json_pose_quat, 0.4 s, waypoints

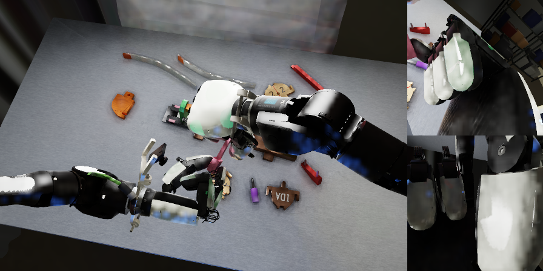R 382 11 193, -35 10 -93, -49 -87 9, 25, tips 39 98 68, 42 50 76, 24 77 -1, 40 74 -13, 55 71 -26. L 353 24 150, 77 -50 -40, -52 -85 5, 12, tips 21 -88 80, 22 -51 86, 15 -74 14, 32 -73 3, 49 -72 -7. Camera 152 16 750, 40 6 -92, 14 -99 0
{"right": {"position": [0.382, 0.011, 0.193], "rotation": [0.002, -0.948, 0.259, 0.187], "gripper": 0.025, "thumb": [0.039, 0.098, 0.068], "index": [0.042, 0.050, 0.076], "middle": [0.024, 0.077, -0.001], "ring": [0.040, 0.074, -0.013], "little": [0.055, 0.071, -0.026]}, "left": {"position": [0.353, 0.024, 0.150], "rotation": [0.170, 0.809, -0.214, 0.520], "gripper": 0.012, "thumb": [0.021, -0.088, 0.080], "index": [0.022, -0.051, 0.086], "middle": [0.015, -0.074, 0.014], "ring": [0.032, -0.073, 0.003], "little": [0.049, -0.072, -0.007]}}

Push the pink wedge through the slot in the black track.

{"right": {"position": [0.379, 0.010, 0.180], "rotation": [0.002, -0.947, 0.260, 0.187], "gripper": 0.021, "thumb": [0.039, 0.099, 0.068]}, "left": {"position": [0.353, 0.024, 0.151], "gripper": 0.000, "thumb": [0.021, -0.089, 0.081], "index": [0.022, -0.052, 0.086]}}
